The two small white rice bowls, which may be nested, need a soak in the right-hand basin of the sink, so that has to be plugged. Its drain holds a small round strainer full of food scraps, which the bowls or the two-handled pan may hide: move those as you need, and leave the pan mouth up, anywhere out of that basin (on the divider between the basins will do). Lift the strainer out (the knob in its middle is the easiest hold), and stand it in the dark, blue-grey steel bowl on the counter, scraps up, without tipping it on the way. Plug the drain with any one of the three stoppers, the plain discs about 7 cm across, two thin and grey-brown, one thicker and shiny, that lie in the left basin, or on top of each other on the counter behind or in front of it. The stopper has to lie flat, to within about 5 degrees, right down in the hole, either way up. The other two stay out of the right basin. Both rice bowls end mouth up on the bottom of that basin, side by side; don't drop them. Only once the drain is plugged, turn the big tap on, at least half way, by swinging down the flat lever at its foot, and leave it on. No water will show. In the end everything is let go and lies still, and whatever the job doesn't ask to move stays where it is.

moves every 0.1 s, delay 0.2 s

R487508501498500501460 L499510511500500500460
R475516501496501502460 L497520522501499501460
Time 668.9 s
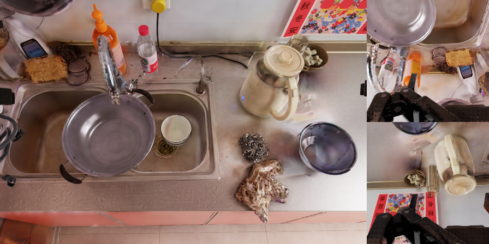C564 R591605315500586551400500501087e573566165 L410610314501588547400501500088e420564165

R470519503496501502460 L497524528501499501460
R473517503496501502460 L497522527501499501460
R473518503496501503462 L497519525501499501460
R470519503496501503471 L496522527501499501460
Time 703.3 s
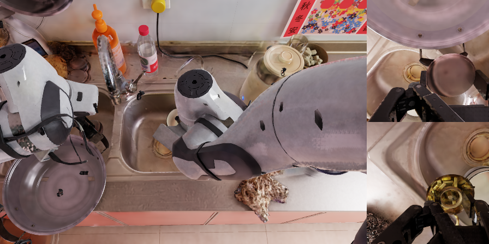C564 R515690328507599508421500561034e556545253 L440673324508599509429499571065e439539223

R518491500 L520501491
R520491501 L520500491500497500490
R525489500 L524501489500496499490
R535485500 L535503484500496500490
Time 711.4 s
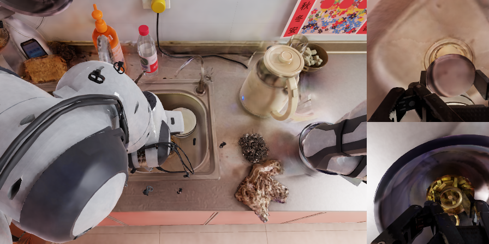C564 R608700318508599508420501561034e579543254 L483725335507599509422500563065e459566275

R500504500 L500512506
R500504500 L500510506
R500502500 L500509505
R500502500 L501511506
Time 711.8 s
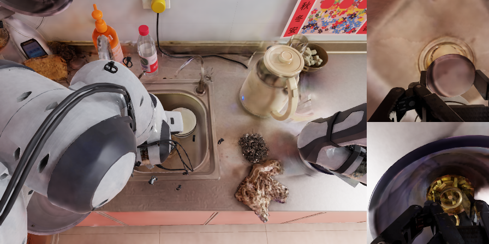C564 R608701318508599508420501561034e578544257 L483730338507599509422500563065e460571280

R500502500 L500510505
R500502501 L501508505
R501502500 L500507504
R501502500 L501506503
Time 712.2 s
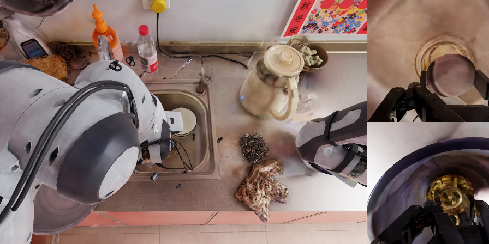C564 R608702318507599508420501561034e578545258 L482733340507599509422500563065e460574282

L500506503
L501505503
L500504502
L501502501
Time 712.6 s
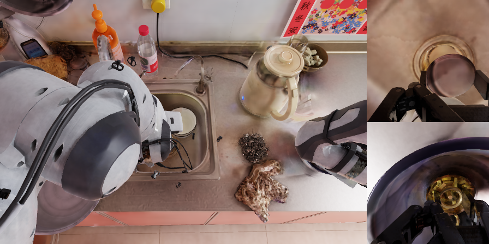C564 R608703318507599508420501561034e578545259 L482735341507599509422500563065e460576284

hold
hold
R500500500500500500514 L504515503
R500500500500500500509 L507530506
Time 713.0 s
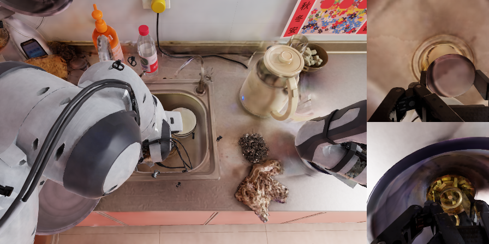C564 R608703318507599508420501561034e578545259 L482736341507599509422500563065e460577284

R500500500500500500509 L505526506
R500485501 L503514504
R499471499 L502502502
R494459499 L502506500
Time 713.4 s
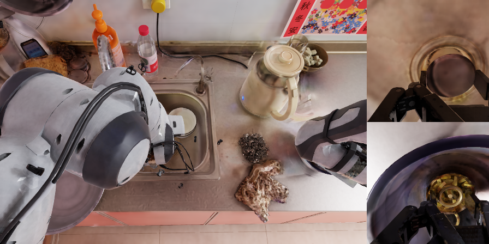C564 R609702318508599509420501561043e579544257 L484745343507599510422499563065e462585288

R491458496500502501500e545487428 L501509500
R494460496e541493432 L501508502
R484464499500505499500e527497444 L501507502
R475474500500507500500 L501509502
